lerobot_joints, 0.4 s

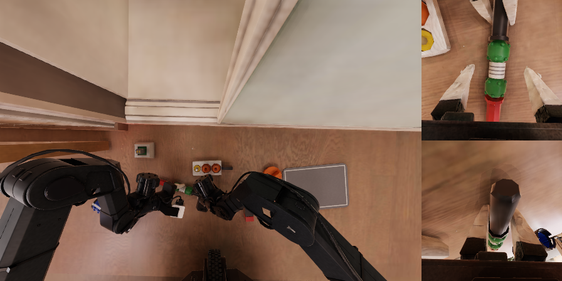R joints 46 149 -85 -27 -13 136, 87 63 18, -21 39 -90, -90 27 33, 25. L joints -18 128 -32 -65 -16 93, 111 145 64, -16 -51 -84, -96 28 1, 63. Camera 357 7 605, -3 0 -100, -1 -100 0
{"right_j1.pos": 46.3, "right_j2.pos": 149.2, "right_j3.pos": -84.6, "right_j4.pos": -27.4, "right_j5.pos": -13.1, "right_j6.pos": 136.0, "right_grip.pos": 25, "left_j1.pos": -18.2, "left_j2.pos": 128.1, "left_j3.pos": -31.8, "left_j4.pos": -65.5, "left_j5.pos": -15.8, "left_j6.pos": 92.6, "left_grip.pos": 62}

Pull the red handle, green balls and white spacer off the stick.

{"right_j1.pos": 46.3, "right_j2.pos": 149.2, "right_j3.pos": -84.6, "right_j4.pos": -27.4, "right_j5.pos": -13.1, "right_j6.pos": 136.0, "right_grip.pos": 0, "left_j1.pos": -18.7, "left_j2.pos": 129.5, "left_j3.pos": -33.6, "left_j4.pos": -65.4, "left_j5.pos": -15.7, "left_j6.pos": 93.1, "left_grip.pos": 62}
